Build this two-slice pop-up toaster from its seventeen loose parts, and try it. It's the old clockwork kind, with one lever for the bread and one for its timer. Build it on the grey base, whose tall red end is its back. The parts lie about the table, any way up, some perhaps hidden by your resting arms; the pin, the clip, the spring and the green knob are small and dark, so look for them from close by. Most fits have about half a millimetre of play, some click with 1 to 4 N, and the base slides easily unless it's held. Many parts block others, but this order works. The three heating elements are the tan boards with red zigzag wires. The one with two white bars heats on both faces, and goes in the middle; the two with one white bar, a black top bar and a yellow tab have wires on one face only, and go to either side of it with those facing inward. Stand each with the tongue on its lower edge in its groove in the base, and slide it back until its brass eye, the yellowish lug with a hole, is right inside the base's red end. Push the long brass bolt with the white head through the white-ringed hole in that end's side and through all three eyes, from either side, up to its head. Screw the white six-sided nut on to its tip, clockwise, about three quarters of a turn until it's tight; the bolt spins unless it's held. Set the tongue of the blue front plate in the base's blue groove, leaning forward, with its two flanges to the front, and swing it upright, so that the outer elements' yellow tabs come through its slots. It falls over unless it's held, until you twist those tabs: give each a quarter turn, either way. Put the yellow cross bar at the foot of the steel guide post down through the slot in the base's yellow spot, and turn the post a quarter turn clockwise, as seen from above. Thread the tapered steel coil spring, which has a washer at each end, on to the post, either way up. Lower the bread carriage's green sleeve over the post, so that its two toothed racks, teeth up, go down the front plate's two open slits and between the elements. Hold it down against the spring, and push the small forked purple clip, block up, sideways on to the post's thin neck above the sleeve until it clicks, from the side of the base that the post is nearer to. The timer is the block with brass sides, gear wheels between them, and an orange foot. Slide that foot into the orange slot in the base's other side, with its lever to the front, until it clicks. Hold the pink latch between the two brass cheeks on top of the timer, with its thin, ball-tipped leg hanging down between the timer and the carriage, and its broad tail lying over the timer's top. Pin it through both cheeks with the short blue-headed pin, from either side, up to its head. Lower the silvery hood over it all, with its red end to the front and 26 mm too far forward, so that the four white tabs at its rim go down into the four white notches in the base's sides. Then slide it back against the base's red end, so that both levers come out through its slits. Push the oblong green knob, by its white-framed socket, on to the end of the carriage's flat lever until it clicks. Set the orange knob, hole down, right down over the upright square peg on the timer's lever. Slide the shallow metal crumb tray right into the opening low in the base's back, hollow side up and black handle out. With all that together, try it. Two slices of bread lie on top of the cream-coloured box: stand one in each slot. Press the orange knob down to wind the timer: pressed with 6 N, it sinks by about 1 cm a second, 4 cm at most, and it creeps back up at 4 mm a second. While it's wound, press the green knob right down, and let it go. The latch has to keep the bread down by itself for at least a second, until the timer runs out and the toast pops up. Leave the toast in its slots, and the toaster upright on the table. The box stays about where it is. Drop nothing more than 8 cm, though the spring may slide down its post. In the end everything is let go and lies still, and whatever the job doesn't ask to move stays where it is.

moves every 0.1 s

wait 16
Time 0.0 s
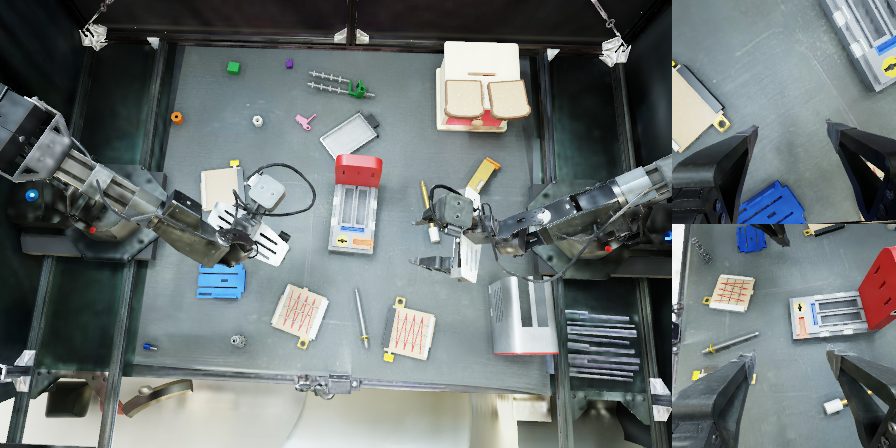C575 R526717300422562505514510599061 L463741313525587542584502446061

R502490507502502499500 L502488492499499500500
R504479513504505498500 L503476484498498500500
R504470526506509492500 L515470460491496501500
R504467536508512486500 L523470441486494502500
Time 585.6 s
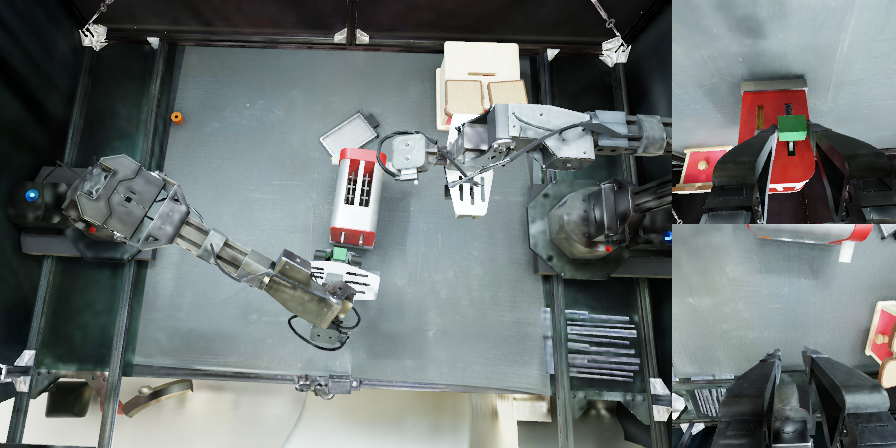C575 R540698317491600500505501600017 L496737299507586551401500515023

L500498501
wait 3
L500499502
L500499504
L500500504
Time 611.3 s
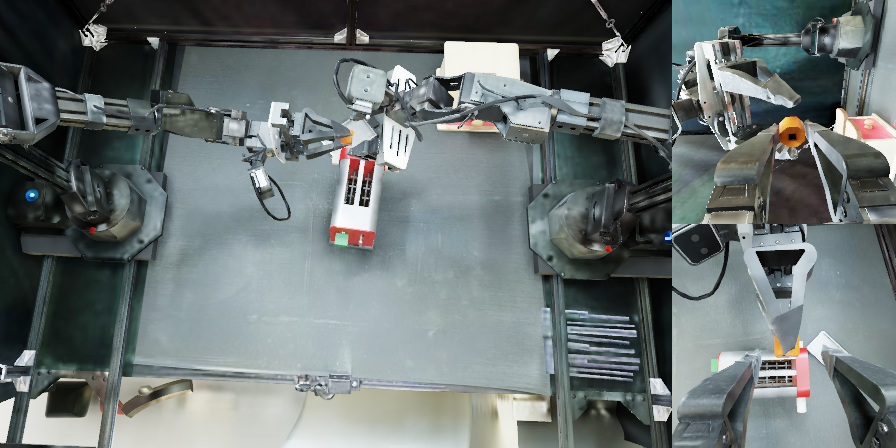C575 R499692338433573510515500599052 L501690336599497485504600501021

R494499498
R495498497
R496497497
R496497497
R496497497
R496497497
R496497497
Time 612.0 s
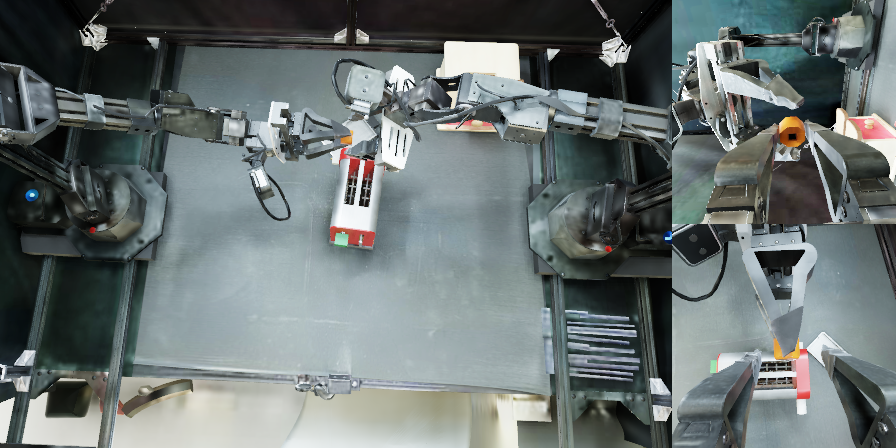C575 R499692338433573510515500599052 L501690336599496485504600501021

R496497497
R497498497
R498498497
R499499499
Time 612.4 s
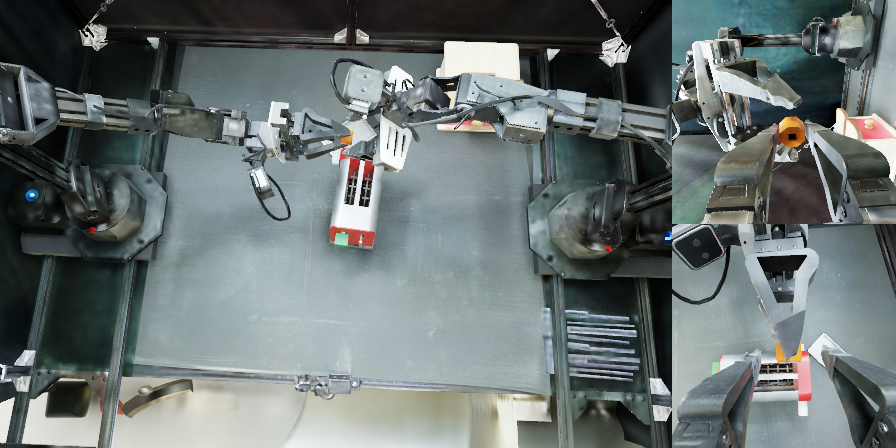C575 R498692338432573510515500599052 L501690336599496485504600501021

hold
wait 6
R500500499500500500460
R500500499500500500460
R500500499500500500462
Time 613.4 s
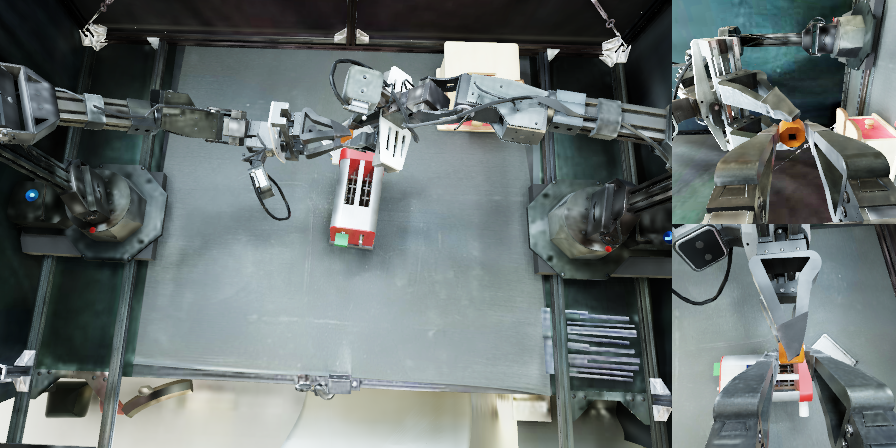C575 R498691338432573510515500599021 L501690336599496485504600501021

R500500500500500500480
R500500500500500500480
R500500500500500500480
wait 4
L501500500500500501522
L501500500500500501522
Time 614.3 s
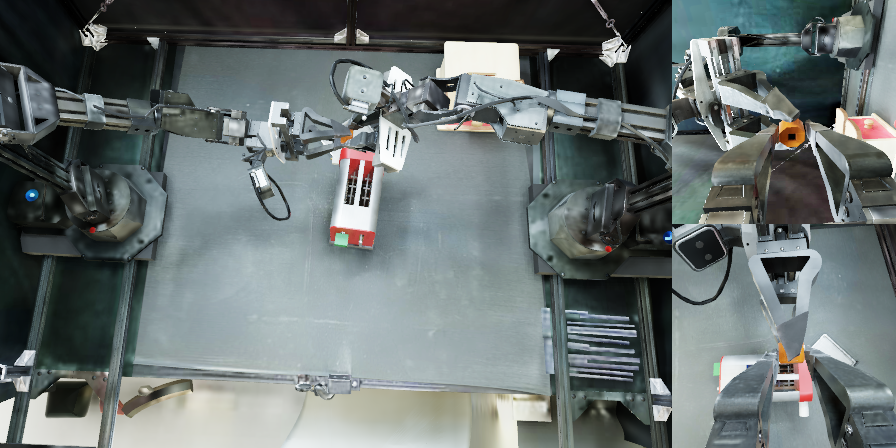C575 R498691338432573510515500599021 L501691336599497485503600501031

L493502502500500501518
L486504504
L481504505
L480503508
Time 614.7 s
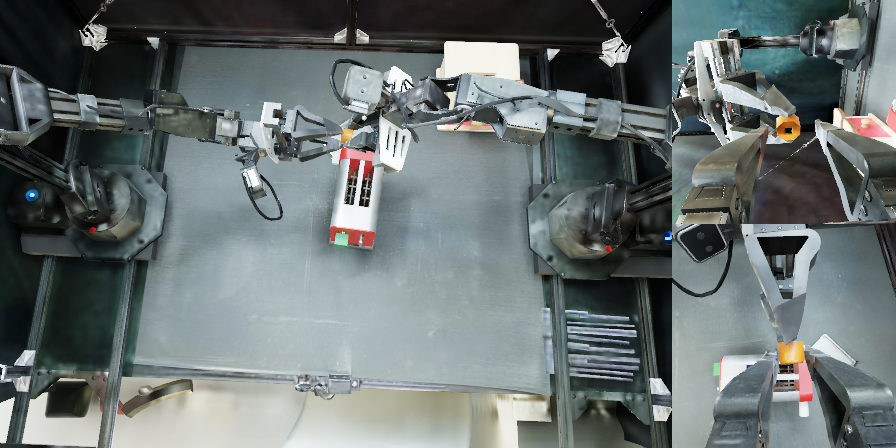C575 R498691338432573510515500599021 L497691336599497484503600501041

L481503506499498501500
L481502506
L486516499495500504500
L491530494491501507500
